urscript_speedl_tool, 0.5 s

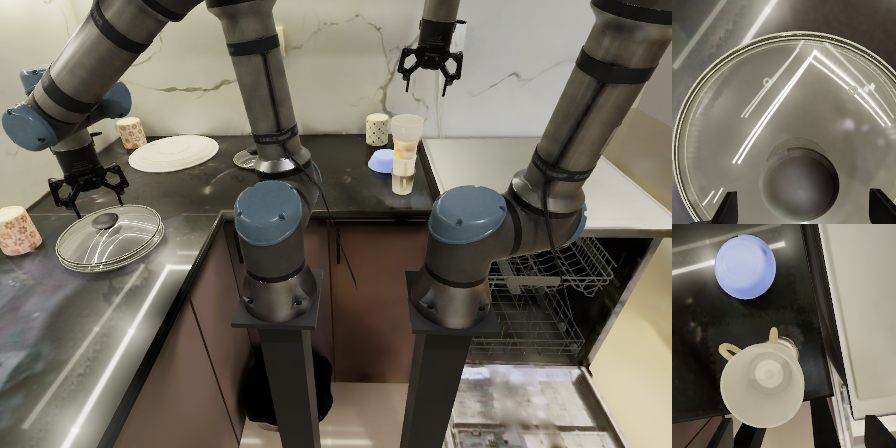R 217 294 990, -7 100 4, 97 8 -23, 87. L -570 487 772, 1 100 -2, 81 0 59, 87. Camera 579, -1 57 82, 100 3 0

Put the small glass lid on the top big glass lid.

speedl(in_tool([0.000, 0.000, 0.000, 0.00, 0.00, 0.00]), a=5) # right
rq_move(1) # right
speedl(in_tool([0.002, 0.002, -0.007, 0.00, 0.00, 0.00]), a=5) # left
rq_move(1) # left
